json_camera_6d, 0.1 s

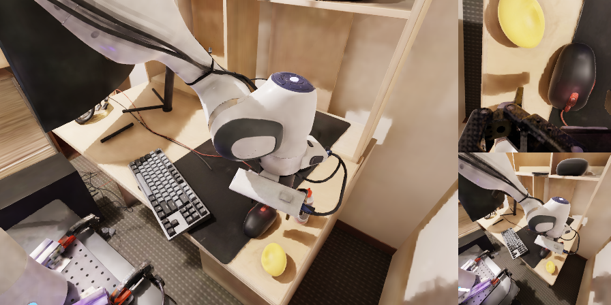R 103 141 617, 1 74 68, -85 -34 39, 88. Camera 619, -1 -76 -65
{"arm": {"position": [0.103, 0.141, 0.617], "rotation": [-0.519, 0.584, -0.625, -0.855, -0.343, 0.389], "gripper": 0.088}}

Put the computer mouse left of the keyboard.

{"arm": {"position": [0.089, 0.131, 0.628], "rotation": [-0.596, 0.520, -0.612, -0.803, -0.380, 0.458], "gripper": 0.089}}
